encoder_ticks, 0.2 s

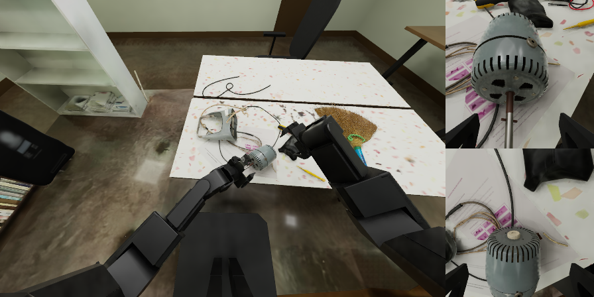R joints -21 28 27 -103 -48 -84 78, 518 -252 148, 26 19 -95, -76 -57 -32, 89. L joints 0 -7 -36 91 5 -19 -27, 437 -82 84, 49 -72 -49, -83 -56 1, 68. Torso joints 40. Base. Camera 216 29 620, 51 0 -86, 1 -100 1
1813,2365,2352,881,1499,1088,2941,89,2048,1972,1634,3085,2104,1827,1745,68,40,0,0,2048

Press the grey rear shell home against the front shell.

1809,2365,2344,878,1506,1092,2941,90,2041,1967,1637,3112,2107,1827,1729,80,40,0,0,2048
